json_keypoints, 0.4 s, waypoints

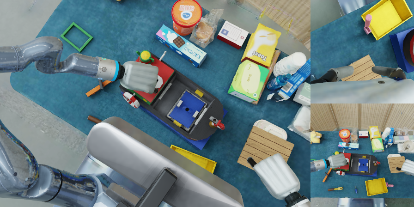R 342 -278 241, -16 6 -98, 35 94 0, 35, tips -15 100 119, -28 131 136, -31 81 85, -49 78 81, -63 79 64. L 357 169 229, -19 1 -98, 36 -93 -8, 28, tips 17 98 119, 36 124 135, 29 80 71, 47 78 67, 63 84 55. Camera 216 14 1083, 14 10 -99, 58 -82 0
{"right": {"points": [361.3, -285.0, 358.8, 331.8, -303.3, 240.7, 351.3, -251.8, 240.6], "thumb": [-15.2, 100.0, 119.0], "index": [-28.2, 131.4, 135.7], "middle": [-31.0, 81.3, 84.9], "ring": [-49.3, 78.1, 81.0], "little": [-63.0, 79.4, 64.2]}, "left": {"points": [379.5, 168.1, 346.9, 365.4, 147.3, 227.2, 348.3, 191.6, 231.0], "thumb": [16.6, 98.1, 118.5], "index": [35.6, 124.1, 134.6], "middle": [29.4, 80.2, 71.4], "ring": [47.4, 78.3, 66.7], "little": [62.7, 83.8, 54.8]}}

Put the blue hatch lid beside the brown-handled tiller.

{"right": {"points": [361.2, -285.0, 358.7, 330.7, -306.1, 240.6, 352.3, -249.0, 240.6], "thumb": [-15.2, 100.0, 118.9], "ring": [-49.3, 78.2, 81.1]}, "left": {"points": [407.1, 55.7, 334.0, 395.1, 32.2, 213.9, 387.5, 85.6, 216.3], "thumb": [16.3, 98.4, 117.9], "index": [35.6, 123.4, 134.4]}}
